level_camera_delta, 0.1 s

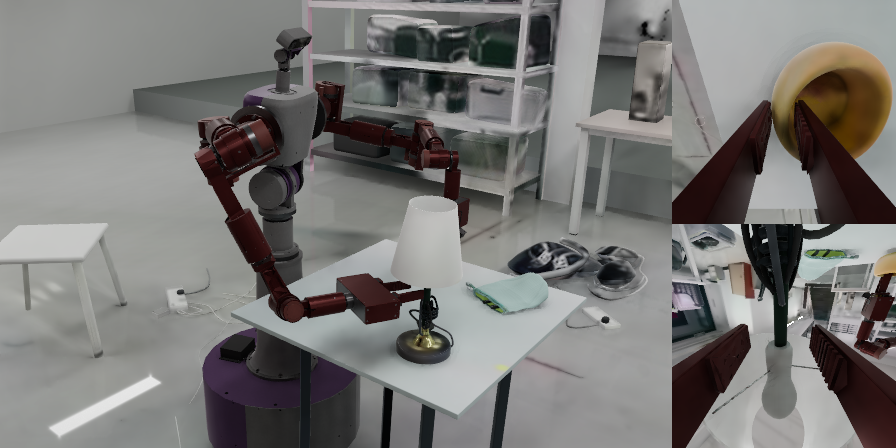R 177 677 1404, 92 2 40, -40 0 92, 50. L 343 786 1898, -1 100 0, -62 0 -78, 18. Base. Camera 848, 0 34 94, 100 0 0

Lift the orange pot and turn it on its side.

R464503488496500498499 L499476492494502498482 B500500498
